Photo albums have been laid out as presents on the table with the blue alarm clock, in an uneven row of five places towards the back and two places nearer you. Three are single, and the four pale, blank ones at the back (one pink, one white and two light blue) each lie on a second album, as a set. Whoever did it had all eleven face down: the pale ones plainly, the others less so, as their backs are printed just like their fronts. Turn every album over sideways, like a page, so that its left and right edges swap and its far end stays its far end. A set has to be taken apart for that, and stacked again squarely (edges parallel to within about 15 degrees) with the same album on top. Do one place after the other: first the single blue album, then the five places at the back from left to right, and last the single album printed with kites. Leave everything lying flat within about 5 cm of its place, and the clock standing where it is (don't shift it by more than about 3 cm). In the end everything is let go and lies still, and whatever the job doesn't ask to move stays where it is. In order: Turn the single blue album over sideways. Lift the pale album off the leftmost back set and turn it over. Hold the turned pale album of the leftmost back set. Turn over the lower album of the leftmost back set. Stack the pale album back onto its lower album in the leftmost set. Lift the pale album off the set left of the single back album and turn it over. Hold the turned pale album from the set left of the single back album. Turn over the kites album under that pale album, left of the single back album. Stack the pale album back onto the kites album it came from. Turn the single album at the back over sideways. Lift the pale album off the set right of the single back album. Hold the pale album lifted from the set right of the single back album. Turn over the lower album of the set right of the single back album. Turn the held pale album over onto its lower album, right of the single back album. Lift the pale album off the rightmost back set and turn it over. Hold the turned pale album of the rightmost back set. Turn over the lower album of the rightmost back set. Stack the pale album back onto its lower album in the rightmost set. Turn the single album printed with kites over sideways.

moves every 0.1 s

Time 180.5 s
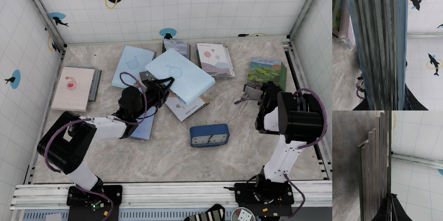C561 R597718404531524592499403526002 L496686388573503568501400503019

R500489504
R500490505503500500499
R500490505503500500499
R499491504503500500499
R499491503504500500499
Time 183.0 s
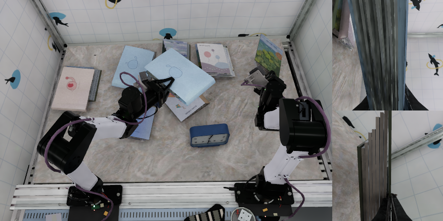C561 R595704406534511593558419488002 L496686388573503568501400503019

R496503501525506573499
R495504501525506574499
R494504502525505575499
R493504502525505575499
R492504502525504575499
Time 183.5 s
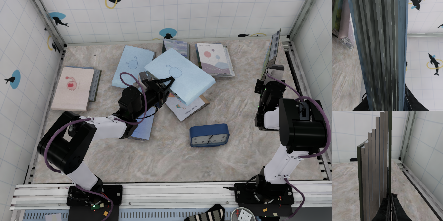C561 R595704406535512593594499465002 L496686388573503568501400503019

R492505503524504575499
R491505503524503575499
R491511502522505575499
R491517501519506575499
R493529498513511574499
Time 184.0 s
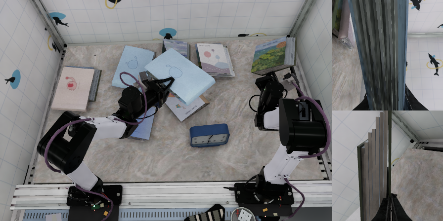C561 R593705407534514593551580469002 L496686388573503568501400503019

R494540496508515573499
R494538498506511558499
R495531500507509543499
R497536500504506526499
R498546500499503515499
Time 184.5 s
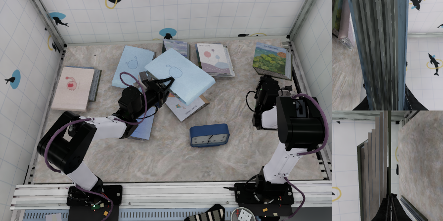C561 R591712407533522592494597478002 L496686388573503568501400503019

R496564493487501509499
R493574486478499507499
R490571483473496508499
R486573480469494509499
R486564482471494508514
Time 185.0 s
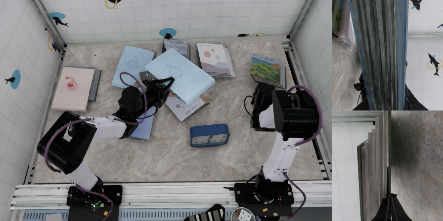C561 R591723407533534588486594469003 L496686388573503568501400503019

R487563480471495509500
R489560477473495507500
R491548479479496505491
R495539478482499502494
R499536476482501501500
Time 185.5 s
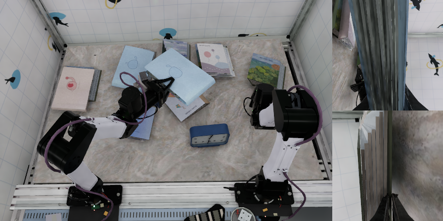C561 R590730406529545585482589459005 L496686388573503568501400503019

R498535469481502501507
R496532463481501500505
R494514462484501500506
R493502461486501499500
R494497468488501499510
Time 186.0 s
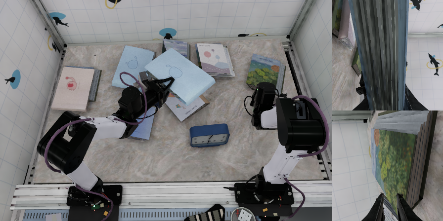C561 R588719403530540587482591464016 L496686388573503568501400503019

R495506472488500500508
R497533472482500500500
R498549473478500500500
R498555474477500500500
R498554474478500500500
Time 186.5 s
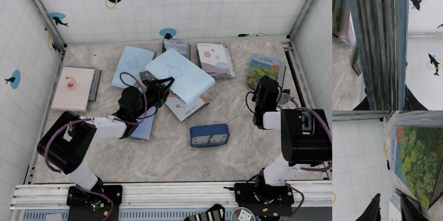C561 R588710403530535588482593469021 L496686388573503568501400503019

R497552475479500500500
R497551475479500500500
R498547478480500500500
R499538483484500500500
R500530487487500500500
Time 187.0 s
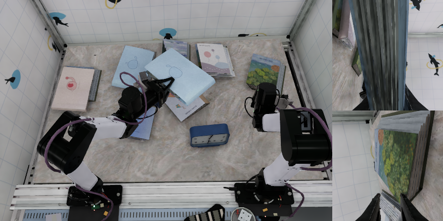C561 R587719398530545584482589459021 L496686388573503568501400503019

R500523490490500500500
R500514494493500500500
R500507497497500500500
R500502499
hold
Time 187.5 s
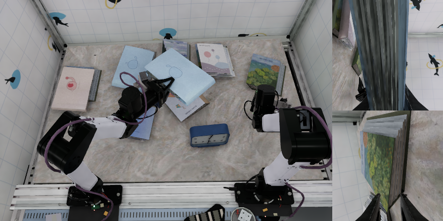C561 R587723396530551580482586452021 L496686388573503568501400503019

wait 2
R488499496498493502500
R476499492496486505500
R460487481496477506505
R449470475498471506505
R442455471501466505511
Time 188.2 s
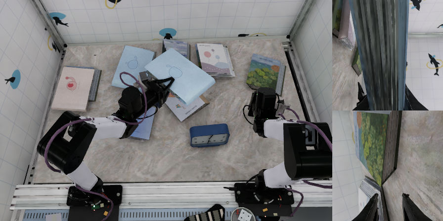C561 R578719390514554583486584447028 L496686388573503568501400503019

R440451470501464504509
R439452468503463503513
R438452467505463503509
R435447469513462503512
R434440470520461503508
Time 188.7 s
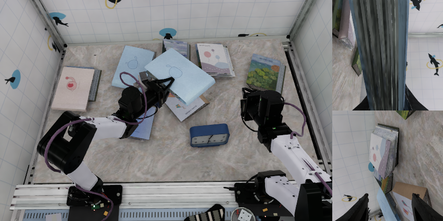C561 R558699378479545587501589454048 L496686388573503568501400503019

R431433468531461505518
R430430464538461506515
R432440460539462509522
R435442459540464512515
R447451473533474511521
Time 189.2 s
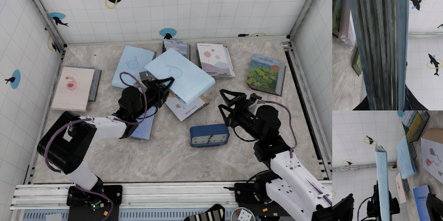C561 R534686365440514579505599486081 L496686388573503568501400503019

R458458486527483511514
R469462505519492509507
R477473516513498507500
R481472522511501506500
R481462524512501507500
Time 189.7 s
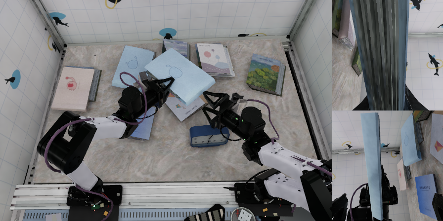C561 R521691368432512572505599489091 L496686388573503568501400503019

R480461524511500506500
R481469521508499504500
R487474514507499504500
R492475508507499504500
R496472504508499505471
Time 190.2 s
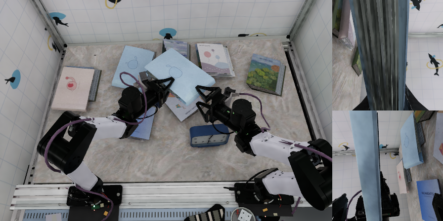C561 R516691373432513572506599488085 L496686388573503568501400503019

R496470504509499505471
R496470504509499505485
R496470504509499505500
R496470504509499505500
R496470504509499505500
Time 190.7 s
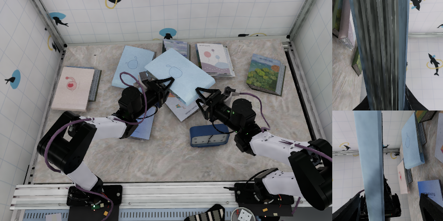C561 R516689373432512572505599489063 L496686388573503568501400503019

R497473503508499505500
R498481501506499504500
R499490499503499502500
R499495499
R499498499
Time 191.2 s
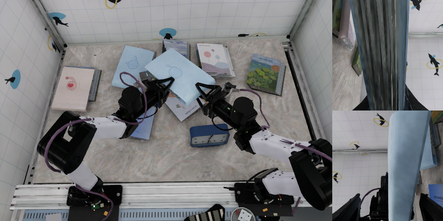C561 R515684374432505573502600495063 L496686388573503568501400503019

R499498499
hold
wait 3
R500499499501500501500
R500502499501500501486
R500505499501500500486
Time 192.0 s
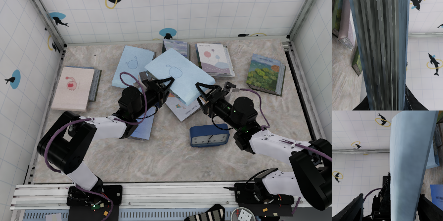C561 R515683374431503573501600496053 L496686388573503568501400503019

R500509499500500500473
R500513499499500499479
R500512499499500499470
R501508498500500500480 L501503500
R501502498502500500480 L501504500
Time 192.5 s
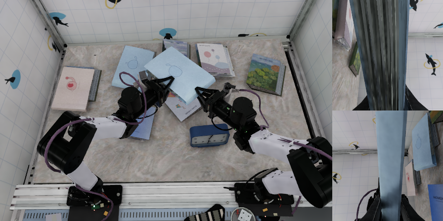C561 R515685375432505573502600495017 L496684388573500568499400502019

R500498498503500501484 L500505500
R501496498504500502484 L500505500499500502509
R501493498505500502484 L501505500
R505498500502502501490 L498505497499501502517
R509502502500504500490 L495505494499501502517
